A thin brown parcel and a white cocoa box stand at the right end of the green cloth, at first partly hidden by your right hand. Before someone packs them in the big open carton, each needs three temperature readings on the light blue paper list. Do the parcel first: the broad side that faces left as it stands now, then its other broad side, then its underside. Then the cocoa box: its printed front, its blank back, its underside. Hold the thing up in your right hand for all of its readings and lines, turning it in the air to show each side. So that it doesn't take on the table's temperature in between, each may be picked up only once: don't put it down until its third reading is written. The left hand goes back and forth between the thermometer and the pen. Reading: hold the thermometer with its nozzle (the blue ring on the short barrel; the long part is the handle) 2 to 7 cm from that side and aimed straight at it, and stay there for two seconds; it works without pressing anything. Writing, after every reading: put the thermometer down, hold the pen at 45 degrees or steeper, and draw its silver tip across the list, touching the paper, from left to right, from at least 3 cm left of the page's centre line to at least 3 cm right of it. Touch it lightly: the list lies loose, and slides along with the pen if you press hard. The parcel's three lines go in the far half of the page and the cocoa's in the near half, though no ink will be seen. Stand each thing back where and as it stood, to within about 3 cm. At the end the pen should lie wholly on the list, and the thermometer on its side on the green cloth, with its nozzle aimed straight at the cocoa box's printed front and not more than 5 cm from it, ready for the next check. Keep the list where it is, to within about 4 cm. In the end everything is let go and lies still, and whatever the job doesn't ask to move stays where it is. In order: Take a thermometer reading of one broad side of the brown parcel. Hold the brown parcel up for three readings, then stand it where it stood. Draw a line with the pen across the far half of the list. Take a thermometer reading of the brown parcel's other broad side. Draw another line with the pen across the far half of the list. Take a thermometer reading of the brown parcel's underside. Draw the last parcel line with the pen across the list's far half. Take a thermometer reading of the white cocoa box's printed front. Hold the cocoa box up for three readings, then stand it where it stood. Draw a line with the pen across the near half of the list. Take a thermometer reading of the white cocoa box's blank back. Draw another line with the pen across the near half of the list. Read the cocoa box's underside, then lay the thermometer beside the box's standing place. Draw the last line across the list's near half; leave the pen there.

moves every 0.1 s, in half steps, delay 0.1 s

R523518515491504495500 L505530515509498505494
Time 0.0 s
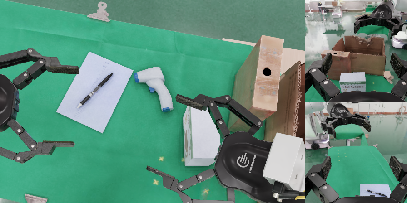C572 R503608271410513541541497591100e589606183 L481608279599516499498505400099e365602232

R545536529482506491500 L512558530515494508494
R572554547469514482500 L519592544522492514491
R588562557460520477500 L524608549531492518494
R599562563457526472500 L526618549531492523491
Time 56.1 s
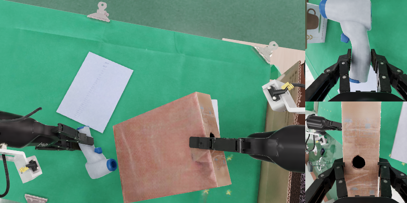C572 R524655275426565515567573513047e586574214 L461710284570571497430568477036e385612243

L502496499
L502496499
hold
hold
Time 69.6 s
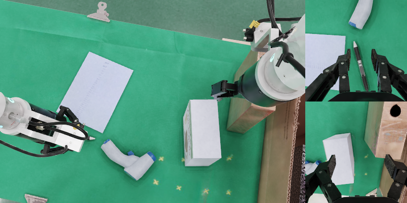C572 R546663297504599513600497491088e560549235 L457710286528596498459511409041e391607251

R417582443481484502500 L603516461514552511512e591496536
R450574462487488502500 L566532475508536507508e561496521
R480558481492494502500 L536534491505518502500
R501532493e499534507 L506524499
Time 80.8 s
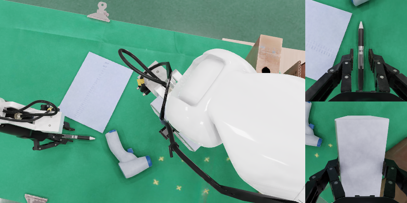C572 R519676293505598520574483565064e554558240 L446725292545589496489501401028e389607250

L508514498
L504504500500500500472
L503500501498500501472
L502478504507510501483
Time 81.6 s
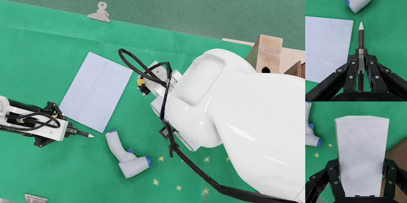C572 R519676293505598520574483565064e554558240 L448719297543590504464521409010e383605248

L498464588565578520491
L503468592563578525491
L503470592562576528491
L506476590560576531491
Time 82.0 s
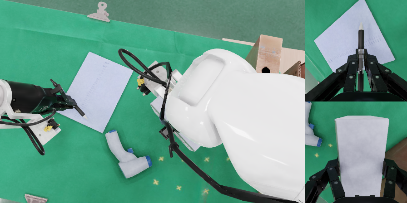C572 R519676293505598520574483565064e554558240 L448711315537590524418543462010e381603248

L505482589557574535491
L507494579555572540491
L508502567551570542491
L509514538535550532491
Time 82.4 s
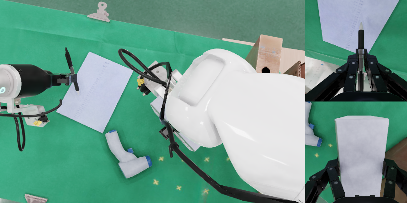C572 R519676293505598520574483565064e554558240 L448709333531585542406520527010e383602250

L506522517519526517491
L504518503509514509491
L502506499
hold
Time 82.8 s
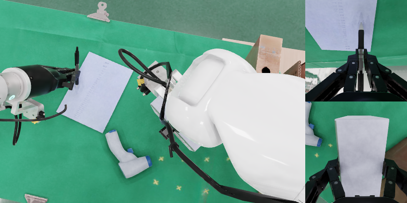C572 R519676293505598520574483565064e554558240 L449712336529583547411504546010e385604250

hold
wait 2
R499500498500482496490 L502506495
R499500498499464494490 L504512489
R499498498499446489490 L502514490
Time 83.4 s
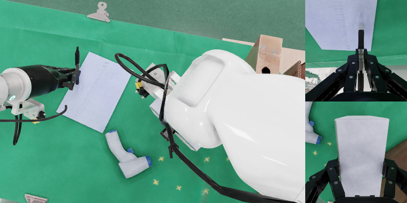C572 R519677292505598521566481572064e554559240 L449712336529583548411504546010e385605249

R499498498497434486490 L503512496
R497498499499428485490e504514500 L504510500
R497496499499430485490e506518499 L507514497
R498500496497430486490 L510510493
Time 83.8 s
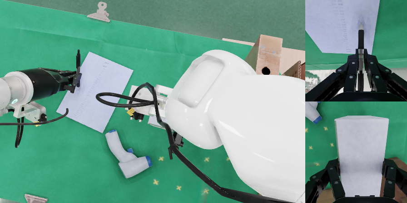C572 R520676292505597522520477595063e554559240 L450714335529583548412504546010e386606249

R500502496497430486490 L512504492
R499500498497430486490 L523504487
R497500499497430486490 L530506483
R497498499497430486490 L537506480
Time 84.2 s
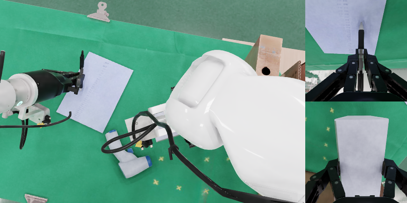C572 R520676292504597523465480591063e555561240 L452715335529583548411504546010e387607249

R499498498497430486490e504514500 L538506477
R501498497497430486490e506516499 L541506475
R501500497497430486490 L540506478
R501500497497430486490 L542506477
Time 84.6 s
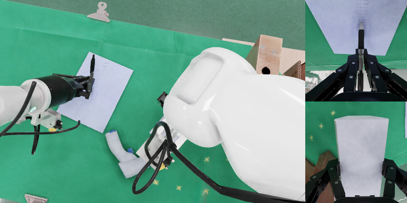C572 R520675292502597522420488559063e555562240 L460715331529583548411504546010e390610249

R498500501500430487490 L541506475
R499498498500430487490 L540506476
R500498500497430486490 L536504478
R501496502497432486490 L531504481
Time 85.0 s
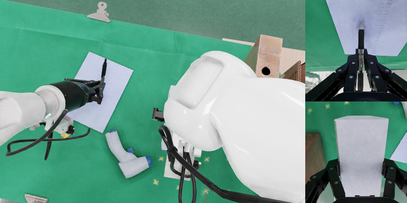C572 R519676292501598522400499508063e555562240 L467715328529583548411504546010e395612249

R499496498498434487490e504506498 L523504484
R499498498500452491490e505508497 L511484490496494495491
R499500498500470496490 L505464491492490493491
R499500498499484498490 L483464479474462479491
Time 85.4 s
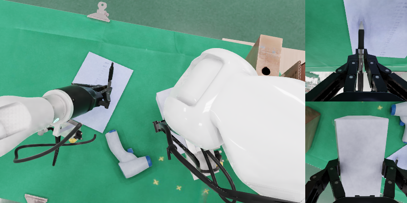C572 R519675292500598521406507467063e555563240 L472714325529583547411507544010e396613249

L466478461455438466491
L455498444448430465491
L451504441448426467491
L450516433448426472491
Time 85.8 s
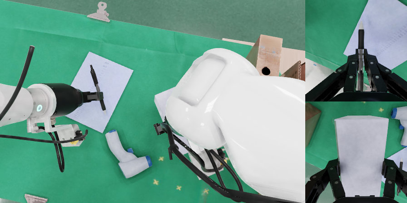C572 R519675292499598521407507463063e555563240 L465710317532589534406535496010e391610249

L447522432446426475491
L452526434446424480491
L456530437445424482491
L462536436445426487491
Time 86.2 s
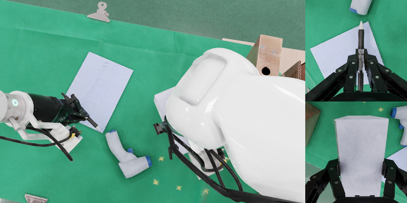C572 R519675292499598521407507463063e555563240 L455715303534593516434535434010e387610246

L461540439444424490491
L480540454453438494491
L490538469461452497491
L505526487479476497491
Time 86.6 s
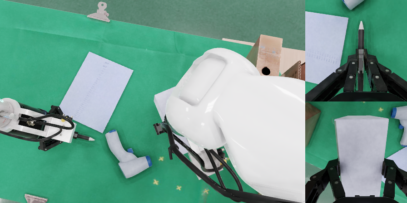C572 R519675292499598521407507463063e555563240 L447724292535594499478507403010e389611247

L507518497495492498491
L506508499500498500517
L502502499500500500517
L502500499500502500514
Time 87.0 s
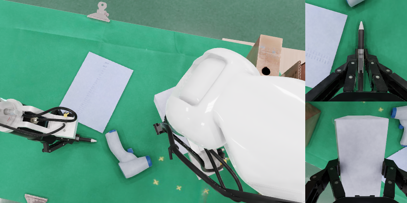C572 R519675292499598521407507463063e555563240 L448727291536593496485502401016e393612248

hold
hold
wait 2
L494476501
L483454502502502499500
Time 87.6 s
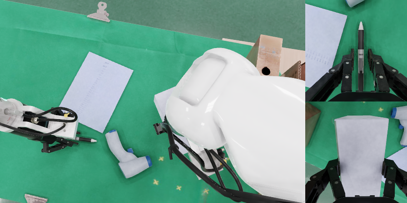C572 R519675292499598521407507463063e555563240 L448726290536593495484501401026e393611249

L510432497516536506510
L542420486528566513510
L588436480533580513517
L597464475530580516512
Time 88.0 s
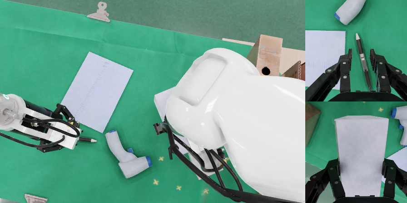C572 R519675292499598521407507463063e555563240 L454713289530595498454512412036e391607251

L603494474526578516518
L602512481525576515512
L563528487514548511508
L531532496506522504500e536496509
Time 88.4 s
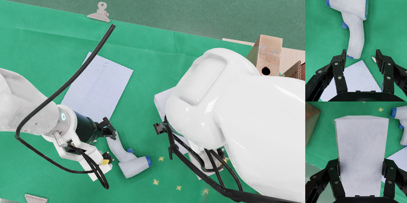C572 R519675292499598521407507463063e555563240 L473712285519598502415518451054e406606257

L503522505504506503500e507492505
L503506501
hold
hold
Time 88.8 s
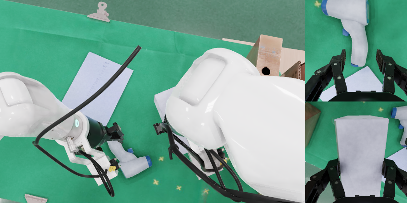C572 R519675292499598521407507463063e555563240 L475716285518598503411517457056e410606258

hold
L505518502
L507538501
L508550498
L508550498
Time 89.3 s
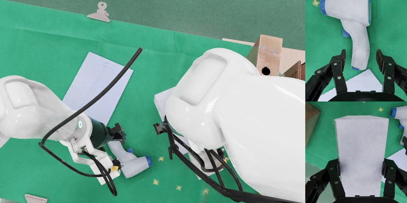C572 R519675292499598521407507463063e555563240 L476720285518598503412517457056e412608257

L508532498
L504516498
L501504502500498500481
L499500498500498500481
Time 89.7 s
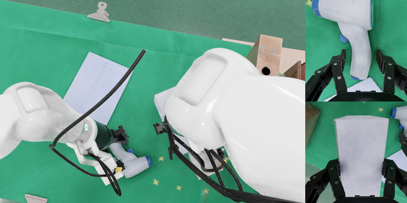C572 R519675292499598521407507463063e555563240 L477726285518598503412518456053e414610256

L499498498500500500460e497488508
L496500497498500501460e497488508
L496500502498500501464
L498500501500500500464
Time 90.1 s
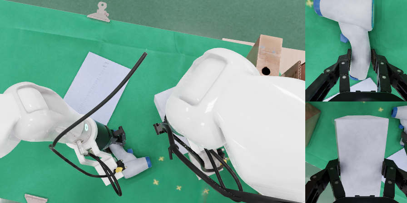C572 R519675292499598521407507463063e555563240 L477726285518598503412517456037e414609257

L500500500500500500464
L498472501
L499446503497500499490
L505418533490498494490
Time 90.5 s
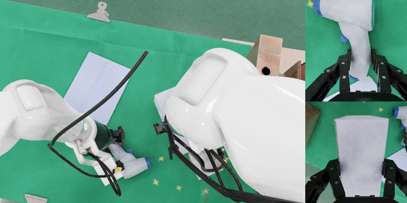C572 R519675292499598521407507463062e555563240 L477722285517598502412517456036e414607258

L506404557482498491490
L510420557487496491490
L516446532490496494490
L507478505493498499490
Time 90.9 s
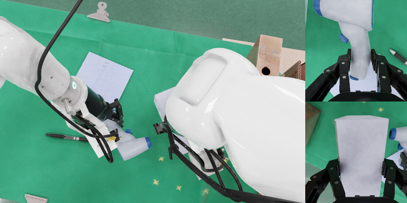C572 R519675292499598521407507463062e555563240 L477706295522597494413517455036e418596264

L505490502
L505498496
hold
hold
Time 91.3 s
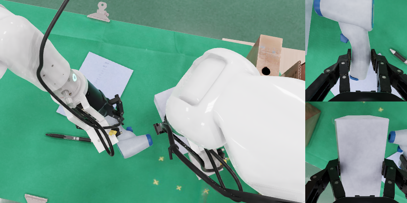C572 R519675292499598521407507463062e555563240 L478705295522597493413516454036e421594265

hold
hold
hold
hold
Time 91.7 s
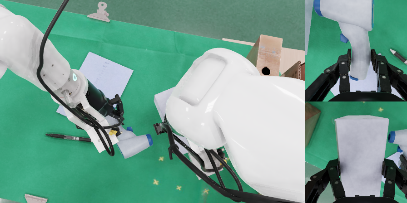C572 R519675292499598521407507463062e555563240 L478705295522597493413516453036e421594265

hold
hold
hold
hold
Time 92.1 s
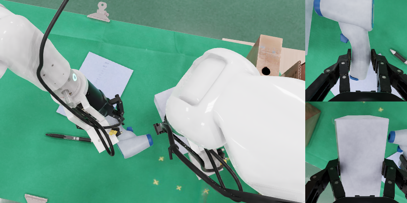C572 R519675292499598521407507463063e555563240 L478704295522597492413516453036e421594265

hold
hold
hold
hold
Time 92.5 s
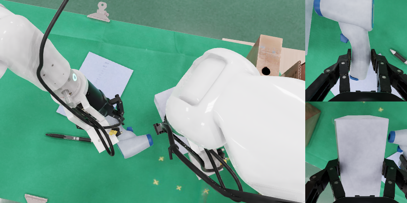C572 R519675292499598521407507463064e555563240 L478704295522597492413516453036e421594265

hold
hold
hold
hold
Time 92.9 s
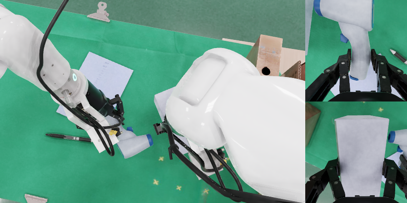C572 R519675292499598521407507463064e555563240 L478704295522597492413516453036e421594265

hold
hold
hold
hold
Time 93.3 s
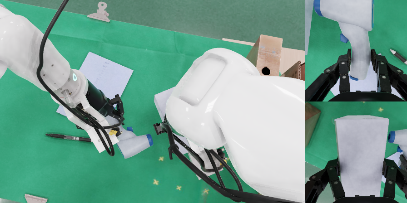C572 R519675292499598521407507463064e555563240 L478704295522597492413516453036e421594265

hold
hold
L495522489504508500490
L491544478508516503490
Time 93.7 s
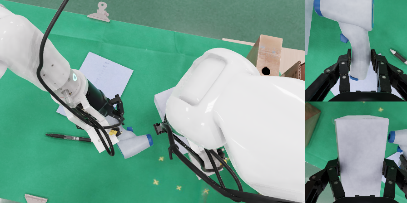C572 R519675292499598521407507463064e555563240 L479705295523597493413517455036e421594265

L479572466511528508490
L479584466514538511490
L486572476511528508490
L497552488506514504490
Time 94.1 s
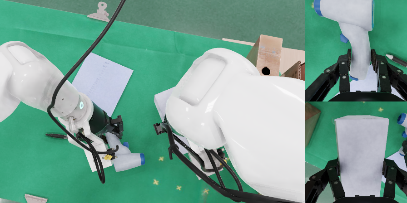C572 R519675292499598521407507463064e555563240 L475718289516599496404515475036e419602261

L501532502503506501490
L498524501
L500512500500500500514
L501506497
